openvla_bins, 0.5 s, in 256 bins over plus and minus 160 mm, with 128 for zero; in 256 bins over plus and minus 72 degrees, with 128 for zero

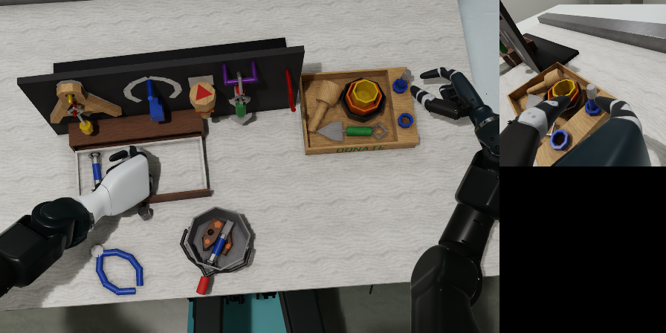R 310 -156 1218, -78 -36 51, 60 -67 45, 28, tips -6 69 200, 0 114 198, -12 80 139, -35 88 135, -57 99 133. L -233 10 1244, -27 -29 92, 94 -28 19, 15, tips -15 90 186, -7 159 172, 5 111 123, 28 117 119, 51 127 115. Camera 1231, 0 -30 -95

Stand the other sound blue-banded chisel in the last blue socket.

92 156 69 131 73 115 102 128 126 128 128 129 128 128 128 128 128 128 128 128 128 128 139 121 88 133 135 135 0 128 128 128 128 128 128 128 128 128 128 128 128 128 128 128
